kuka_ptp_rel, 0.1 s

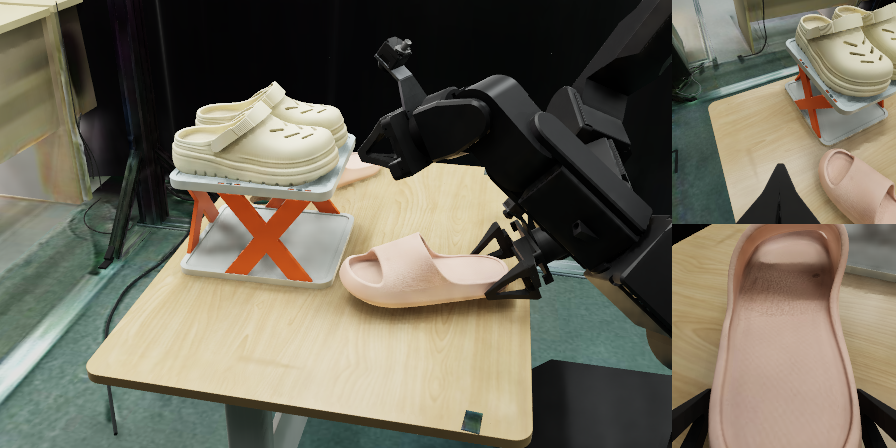R joints -25 11 100 -95 -53 -74 -4, 305 54 38, 83 31 -46, 36 -93 2, 91. L joints 15 -31 3 115 45 -10 -68, 456 260 317, 78 -36 -50, -42 -91 0, 0. Camera 321 1030 653, 19 -85 -48, -98 -22 0

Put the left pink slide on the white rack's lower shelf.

R: PTP_REL {A1 2.32, A2 0.75, A3 -2.65, A4 -0.59, A5 0.10, A6 -1.27, A7 -1.18}
R: GRIP(70.3)
